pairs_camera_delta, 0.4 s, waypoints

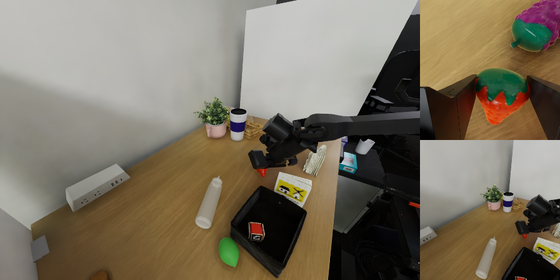R 200 103 564, -33 53 78, 92 0 39, 41. Camera 652, -4 -85 -53

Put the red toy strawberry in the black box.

position x=+10 y=-70 z=-126 rotation rx=+0.4 ry=-8.6 rz=-3.0 grip=-6
